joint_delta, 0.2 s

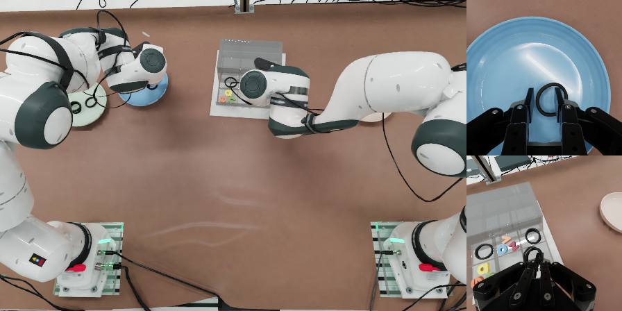R joints 40 33 8 -105 -47 136 107, 505 -82 82, 43 -20 -88, -43 -90 0, 6. L joints -26 30 9 -120 54 154 -109, 607 378 40, 38 33 -86, 64 -77 -2, 28. Camera -44 20 1046, 32 3 -95, 0 -100 -3

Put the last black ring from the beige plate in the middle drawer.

R496490503490506498492494 L496493508485515510473499
